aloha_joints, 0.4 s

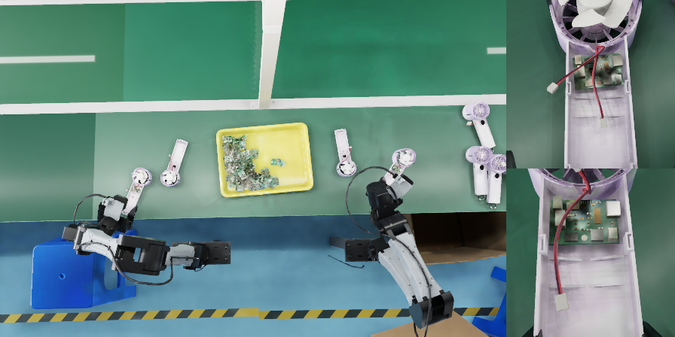R joints 19 47 29 -39 34 48, 228 -332 112, 61 -38 -69, -61 -79 -10, 40. L joints 78 106 66 -60 43 104, 173 565 64, 65 -26 -72, -38 -93 -1, 73. Camera 99 128 1475, 14 -1 -99, -2 -100 0
[1.361, 1.842, 1.150, -1.043, 0.758, 1.819, 0.74, 0.328, 0.822, 0.512, -0.680, 0.594, 0.844, 0.41]

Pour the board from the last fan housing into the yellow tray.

[1.349, 1.892, 1.074, -0.912, 0.767, 1.785, 0.73, 0.628, 0.950, 0.589, -0.733, 0.715, 1.240, 0.26]
